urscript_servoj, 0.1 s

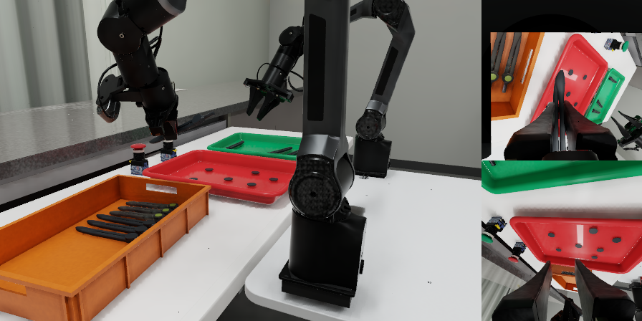R joints -3 81 -51 38 56 77, 283 -193 146, 29 51 -81, -96 17 -23, 27. L joints -2 96 -65 -41 60 -12, 320 150 155, 12 -56 -82, 39 -73 56, 12. Camera -89 745 293, 39 -88 -27, -91 -41 0
servoj([-0.0469, 1.4062, -0.8822, 0.6593, 0.9796, 1.3374]) # right
rq_move(186) # right
servoj([-0.0330, 1.6790, -1.1374, -0.7207, 1.0544, -0.2011]) # left
rq_move(223) # left

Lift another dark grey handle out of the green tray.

servoj([-0.0680, 1.4412, -0.9231, 0.4912, 0.9669, 1.4566]) # right
rq_move(184) # right
servoj([0.0098, 1.6649, -1.1005, -0.5909, 0.9457, -0.1389]) # left
rq_move(255) # left
